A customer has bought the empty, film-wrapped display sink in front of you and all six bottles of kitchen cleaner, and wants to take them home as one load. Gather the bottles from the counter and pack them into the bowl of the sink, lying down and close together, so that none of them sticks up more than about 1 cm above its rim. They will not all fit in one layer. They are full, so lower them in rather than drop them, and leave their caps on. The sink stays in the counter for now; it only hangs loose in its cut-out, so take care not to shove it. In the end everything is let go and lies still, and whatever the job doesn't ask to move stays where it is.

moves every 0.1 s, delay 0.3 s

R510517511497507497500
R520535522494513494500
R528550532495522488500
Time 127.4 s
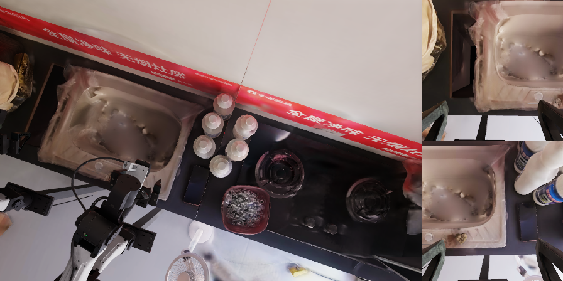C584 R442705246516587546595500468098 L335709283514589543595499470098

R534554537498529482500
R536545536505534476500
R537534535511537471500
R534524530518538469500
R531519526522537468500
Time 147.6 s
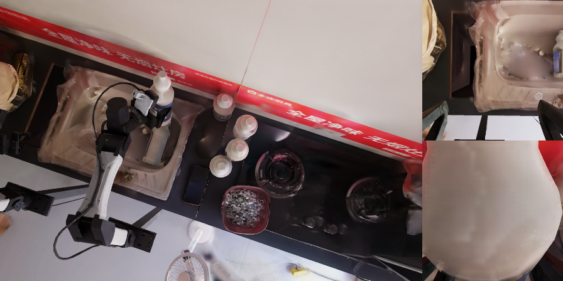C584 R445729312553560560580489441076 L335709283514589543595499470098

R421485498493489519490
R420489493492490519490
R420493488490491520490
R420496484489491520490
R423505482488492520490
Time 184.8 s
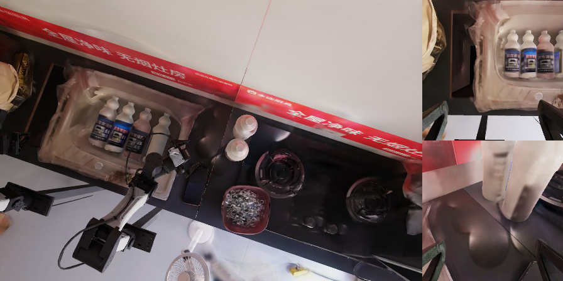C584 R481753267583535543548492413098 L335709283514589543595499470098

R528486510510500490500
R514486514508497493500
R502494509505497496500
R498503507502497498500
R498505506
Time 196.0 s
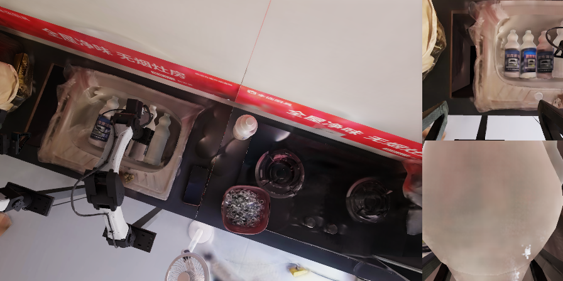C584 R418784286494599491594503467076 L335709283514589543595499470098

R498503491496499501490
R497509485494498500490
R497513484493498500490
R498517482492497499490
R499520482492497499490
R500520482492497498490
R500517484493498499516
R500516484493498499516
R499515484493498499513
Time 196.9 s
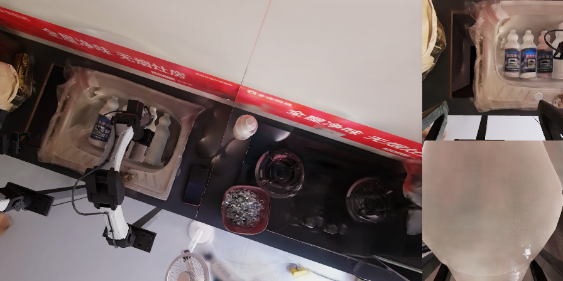C584 R418786284494599488594502467076 L335709283514589543595499470098

R498515485493499500500
R498515485493499500500
R498515485493499500500
R499489486495499499500
R499462488497499499500
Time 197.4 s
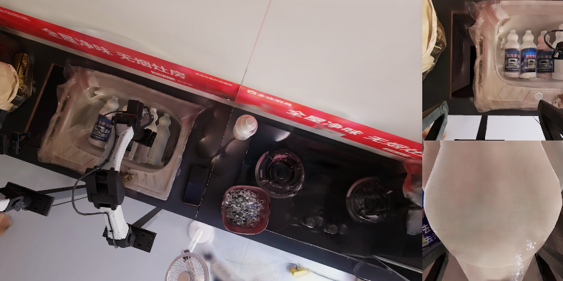C584 R419786284495599488595501468090 L335709283514589543595499470098

R496437489497499501500
R493416494500499503500
R513415505509501493508
R533427510514503484508
R552456511516506476505
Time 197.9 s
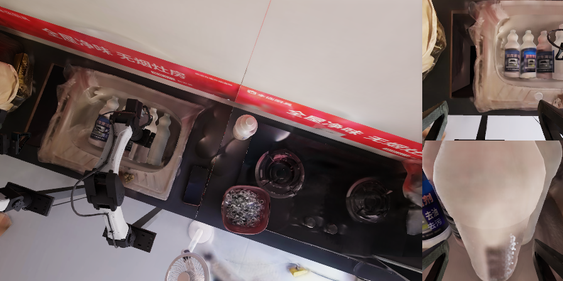C584 R419777283494599485595501468090 L335709283514589543595499470098

R564477515518509471500
R571488520521512468500
R573490526524514466500
R572484531528515465500
R572478533532517465500
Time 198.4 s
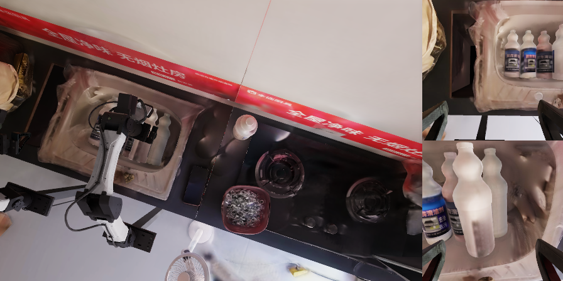C584 R434755288516599505592487462098 L335709283514589543595499470098

R571473529534519465500
R570469525535520466500
R566467519535520467500
R563465514535520469500
R558468507533520471500
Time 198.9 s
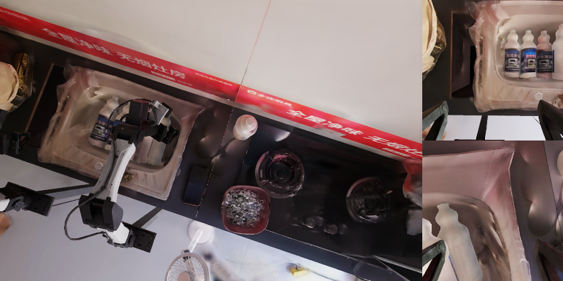C584 R455756294549584522578469445098 L335709283514589543595499470098

R554471503532520472500
R549480496529520474500
R546489490527520476500
R543490484527519477500
R541491479527519479500
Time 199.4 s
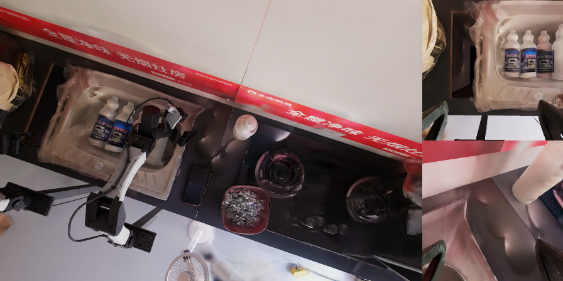C584 R478753295579553530551469420098 L335709283514589543595499470098

R540487475528518479500
R540481474530517480500
R542479487527512483500
R544479500522507487500
R530482506516503490500
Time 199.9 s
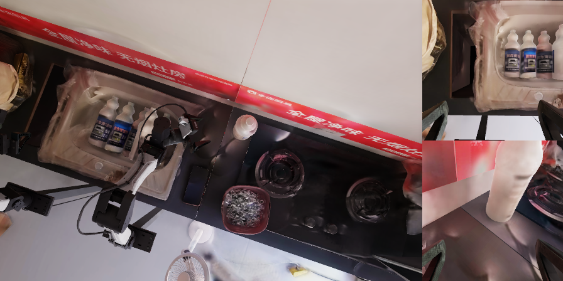C584 R494753288593527523528484405098 L335709283514589543595499470098

R515483508512501493500
R503488505508500495500
R499493505506499496500
R498495504505499497500
R498496504505499497500
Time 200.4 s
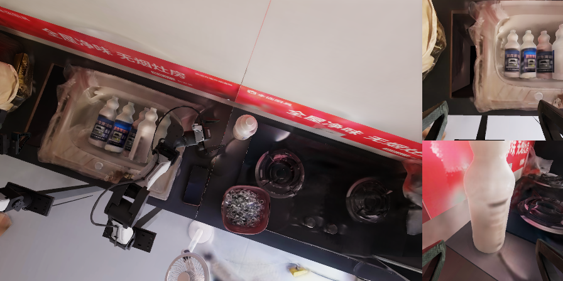C584 R506749286597516519520496402098 L335709283514589543595499470098

R498497503505500498500
R498497503504500498500
R498497503504500498500
R498497502504500498500
R498497503504500498500
R498497503504500498500
R498497503504500498500
R498497502504500498500
R498497502504500498500
R498498502504500498500
R498498502504500498500
R498499502504500498500
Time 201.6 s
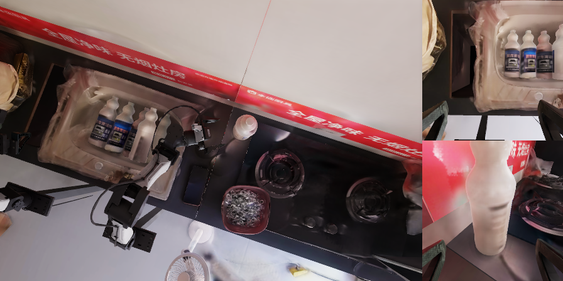C584 R506749287597515520521496402098 L335709283514589543595499470098

R498499502503500498500
R498500502503500498500
R498500502503500498500
R498500502
R498501502
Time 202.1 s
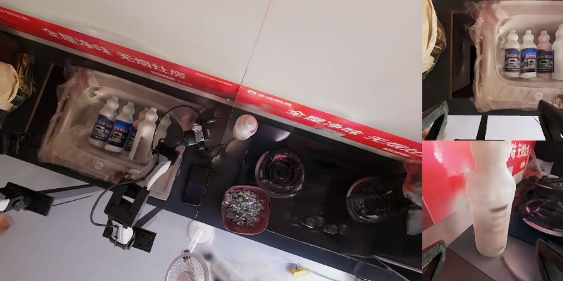C584 R506748287597514520521498402098 L335709283514589543595499470098

R498501502
R498501501
R498500502
R498500501
R514505504
R530511507502500500500
R545515511501500500500
R554518508
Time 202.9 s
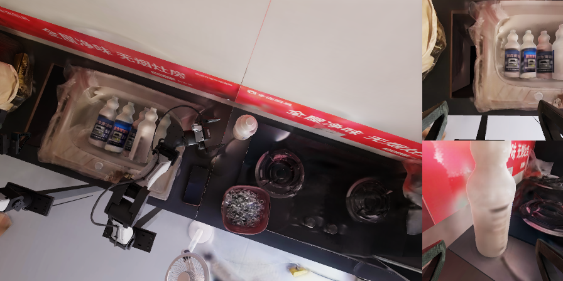C584 R506748287597513520521498402098 L335709283514589543595499470098

R547516506
R536515507
R524512507498498500500
R518510508
R510509506
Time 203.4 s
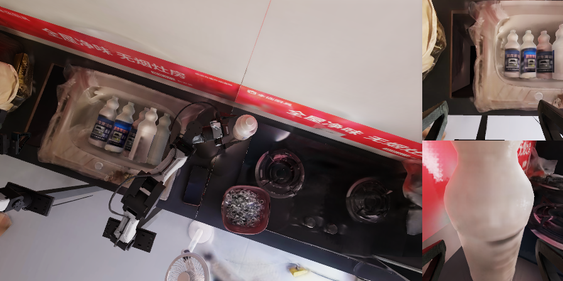C584 R524752290597513519519500402098 L335709283514589543595499470098

R505508503
R502507500499499500463
R501506499500500500463
R501505500500499500480
R500505500500499500485
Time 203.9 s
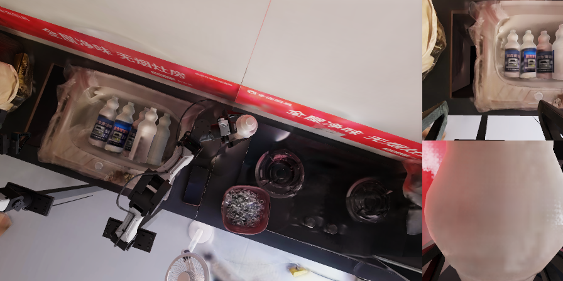C584 R529754293597513519520498402081 L335709283514589543595499470098

R500505500500499500485
R500505500500500500485
R497459499507501495490
R494413498514502490490
R492374494519502487490
R491335490526503483490
R477332499527502486490
R462340509527501490490
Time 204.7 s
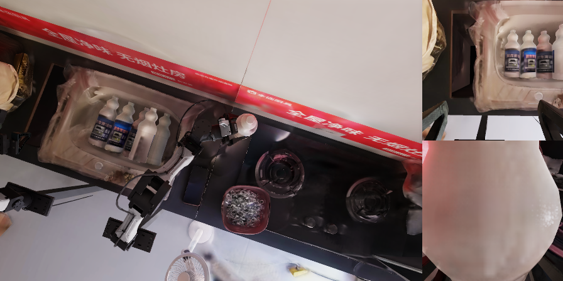C584 R529753292597518519521495402076 L335709283514589543595499470098

R444370518523499497490
R432405523517496503490
R425437524511493509490
R425455521507491512490
R427458513506492512490
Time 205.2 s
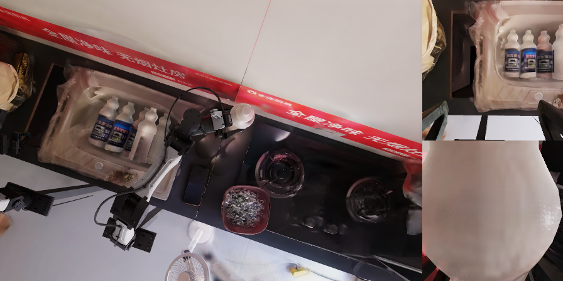C584 R519722297596517523523502403076 L335709283514589543595499470098

R428451508508492511490
R428443505509492510490
R428437505510491509490
R427438505510490509490
R426443504508488510490
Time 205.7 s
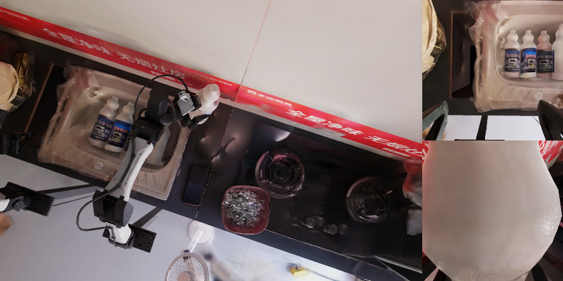C584 R483729309581548534542494410076 L335709283514589543595499470098

R426455503504487511490
R426466502501485512490
R425477502499484512490
R425489502496484513490
R424491500496483513490
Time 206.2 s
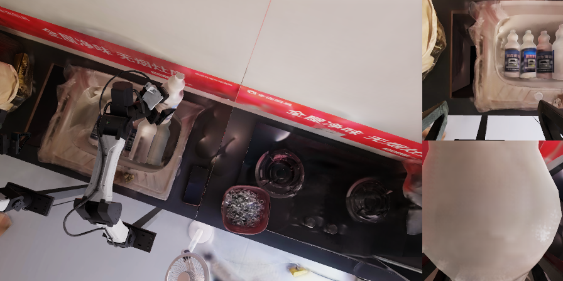C584 R451728313560568542562493422076 L335709283514589543595499470098

R423491499496482514490
R422492495496481514490
R421492492495481515490
R421493490495481516490
R420495488495481516490
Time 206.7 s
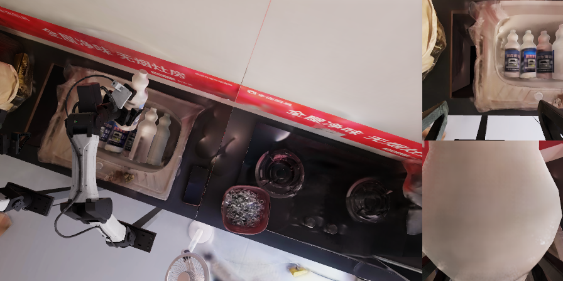C584 R418733310532585541582496443076 L335709283514589543595499470098

R423507484492481516490
R425518480490482517490
R441524490493486515490
R456527500497490512490
R480525509502496508490
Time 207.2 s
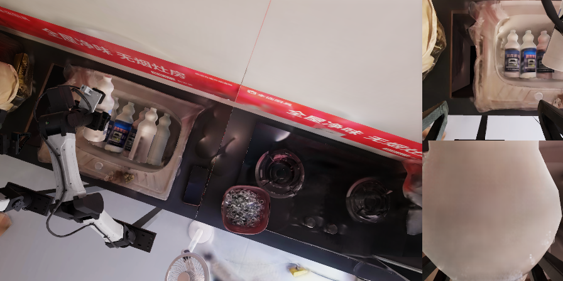C584 R386739301504596529594506466076 L335709283514589543595499470098

R495520515505499505490
R501506517508501503490
R501494518509501503490
R499488517510500503490
R498487514509500502490
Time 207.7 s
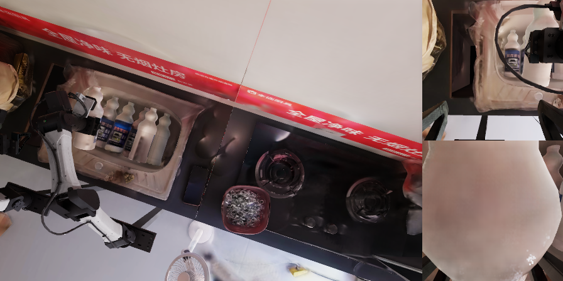C584 R376753297494598518595511472076 L335709283514589543595499470098

R498488511507500502490
R499488510507500502490
R499488510507500502490
R499488510507500502490
R500500506501499502490
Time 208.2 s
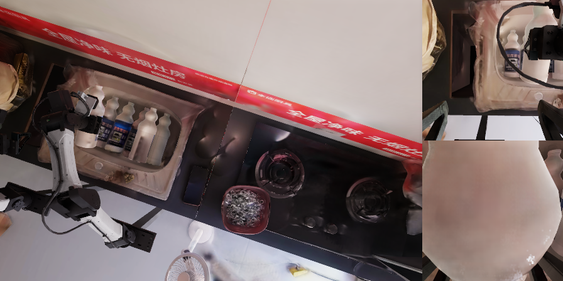C584 R377753299493598521595513472076 L335709283514589543595499470098

R501512502495499503490
R502530499489499504490
R501543497486499505490
R498547501488499506490
R495544506491499507490
R494535504492499507490
R495528501491499506490
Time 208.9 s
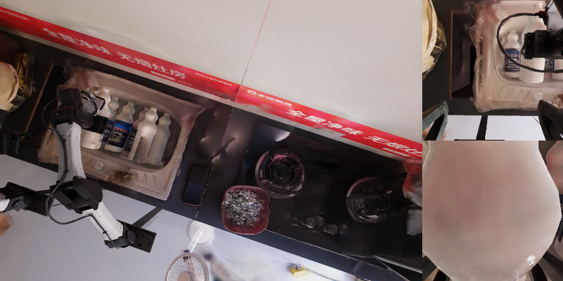C584 R378765299491599508595511470076 L335709283514589543595499470098

R496517500492499506490
R497511499493499505490
R498502496495499504490
R498496494496499503490
R497491494497499503490
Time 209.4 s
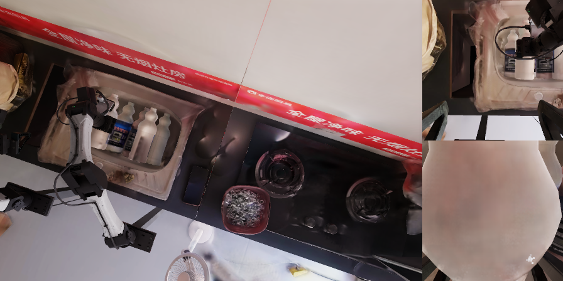C584 R377783300486599495594512469076 L335709283514589543595499470098

R497491495497500503490
R497491495498500502490
R498492495498500502490
R498492495497500502490
R498492495497500502490
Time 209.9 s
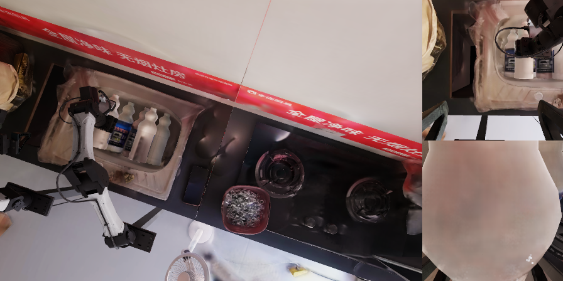C584 R377785300484599493594513469076 L335709283514589543595499470098

R499497494496500502490
R500503492495500501490
R501508491494500501490
R501510490493500501490
R501509491494500501516
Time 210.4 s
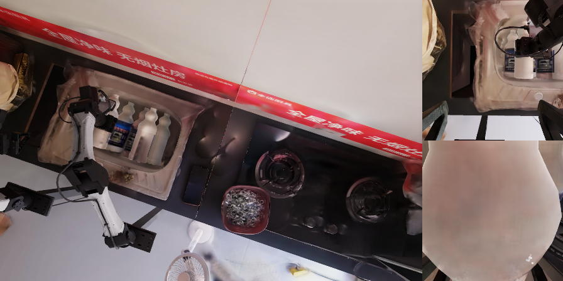C584 R377786300485599493594513469076 L335709283514589543595499470098

R499508490494500501516
R498507490494499501513
R499507490494499500500
R501508489494499499500
R502511487493500499500
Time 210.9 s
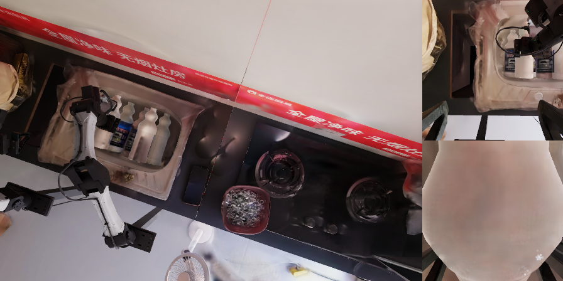C584 R378786300484598492594513468090 L335709283514589543595499470098

R506493485497500496500
R510473483500500493500
R509446486505501492500
R507419496512501493500
R512411494513500495508
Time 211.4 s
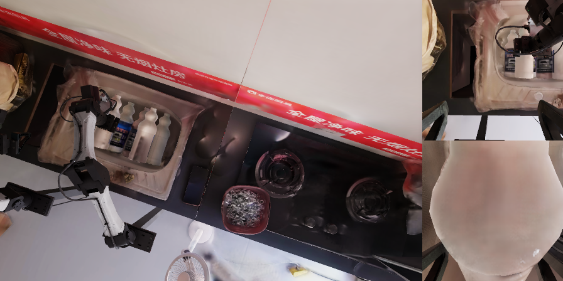C584 R378785299484598491594512468091 L335709283514589543595499470098

R519416486510499496508
R530434471503499498500
R538448461498498501500
R549456456496499502500
R552459454497498503500
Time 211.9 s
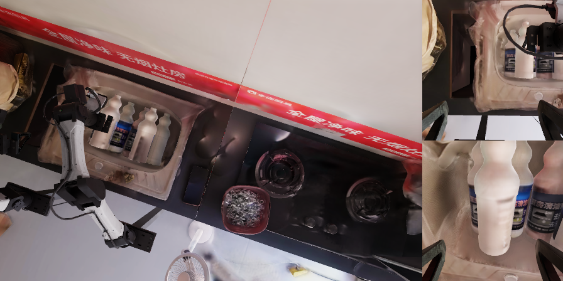C584 R381753299487599511595516471098 L335709283514589543595499470098

R549461453499497503500
R546461452501496502500
R544463451503496501500
R543465451505496501500
R543467449506496498500
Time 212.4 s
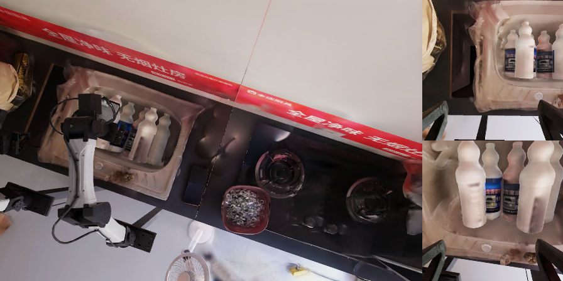C584 R401736287485598514593519469098 L335709283514589543595499470098

R543468449508497496500
R545469451511498491500
R548470453512499487500
R546471452512500484500
R544472453512501482500
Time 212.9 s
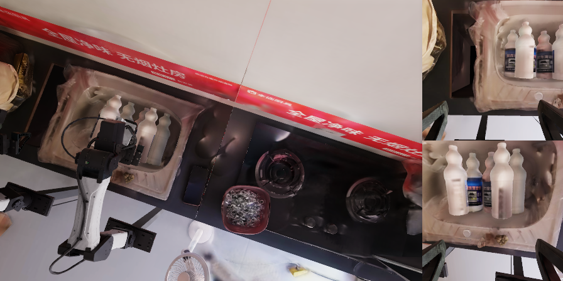C584 R422720270488595527593520470098 L335709283514589543595499470098

R535479457509501482500
R529483463507501483500
R518493479503499489500
R510501492500498494500
R505507500498498497500
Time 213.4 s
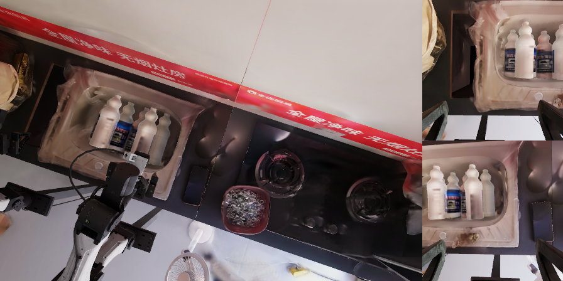C584 R439706250509589545594508467098 L335709283514589543595499470098

R503509502497499499500
R503508501
R503508501
R502507501
R502507501
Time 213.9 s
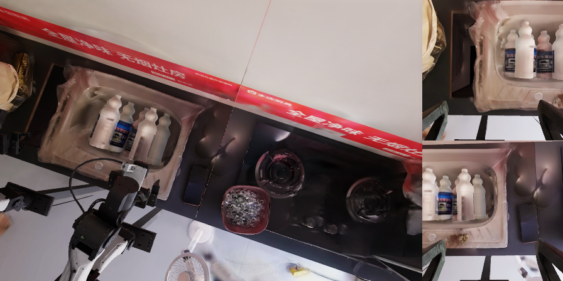C584 R442703246515586548595502468098 L335709283514589543595499470098

R502507501
R503507501
R502507501
R502507501
R502507502
R502507501
R502507501
R503507501
R503507501
R502507501
R502507502
R502508501
R502507501
R502507501
R502507501
R502507501
R502507501
R502507501
R502507501
R502507501
R502507501
R502507501
R501506501
R501503501
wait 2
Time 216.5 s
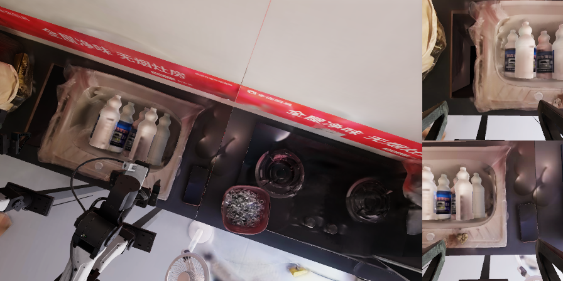C584 R442705246515587547595501468098 L335709283514589543595499470098

hold
hold
hold
hold
hold
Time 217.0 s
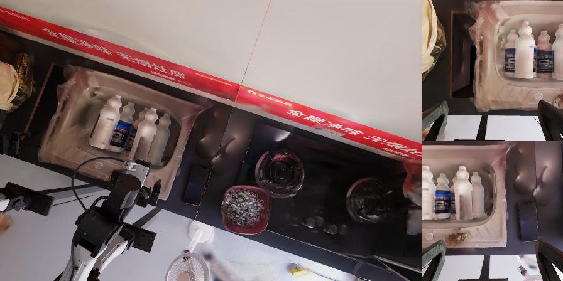C584 R442705246515587546595501468098 L335709283514589543595499470098

done
